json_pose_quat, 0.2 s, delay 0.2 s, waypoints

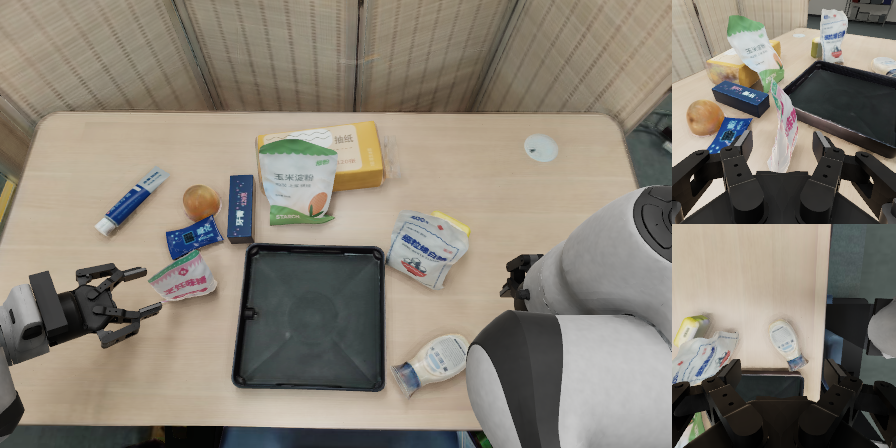R 329 -244 293, -2 -3 -100, -100 -4 2, 85. L 397 319 123, 49 -74 -46, -84 -54 -1, 62. Camera 217 -17 877, 39 2 -92, 4 -100 0
{"right": {"position": [0.329, -0.244, 0.293], "rotation": [0.016, 0.722, -0.691, 0.003], "gripper": 0.085}, "left": {"position": [0.397, 0.319, 0.123], "rotation": [0.242, 0.750, -0.412, 0.458], "gripper": 0.062}}

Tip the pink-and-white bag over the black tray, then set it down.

{"left": {"position": [0.411, 0.300, 0.090], "rotation": [0.254, 0.748, -0.434, 0.433]}}
